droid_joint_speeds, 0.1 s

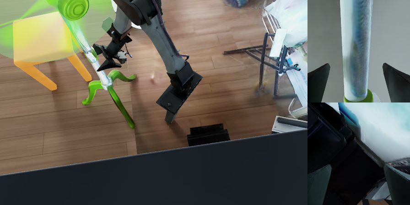R joints 19 59 76 -50 16 11, 279 -254 319, 85 1 -53, 1 -100 0, 87. L joints 175 134 68 -7 -54 111, -422 190 -27, -24 -79 -56, 96 -29 1, 86. Camera 91 -3 698, -21 27 -94, 79 61 0

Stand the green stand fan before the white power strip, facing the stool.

[0.00, 0.00, 0.00, 0.00, 0.00, 0.00, 0.00, 0.01, 0.00, 0.00, -0.01, 0.00, 0.00, 0.00]
